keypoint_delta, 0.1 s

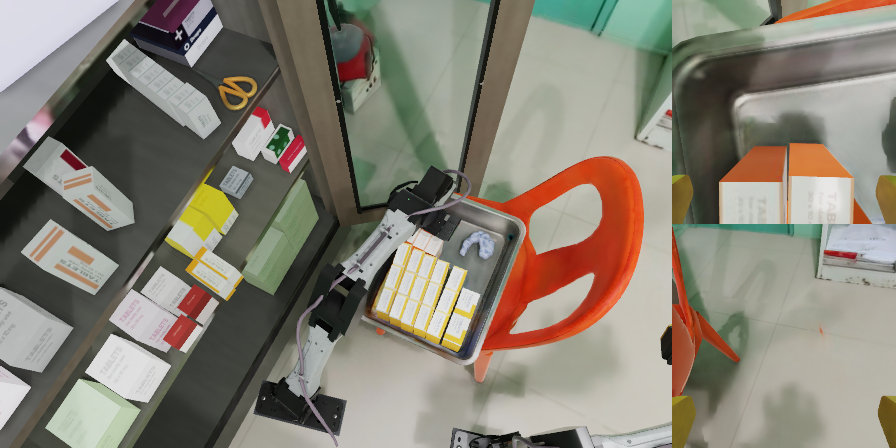R 548 952 169, 17 54 82, 98 3 -22, 94. L 107 1156 513, 24 91 34, 81 0 -58, 94. Camera 1251, -10 91 39, 99 11 0

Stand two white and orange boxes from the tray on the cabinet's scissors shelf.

R500500500 L499522499494504494495503495
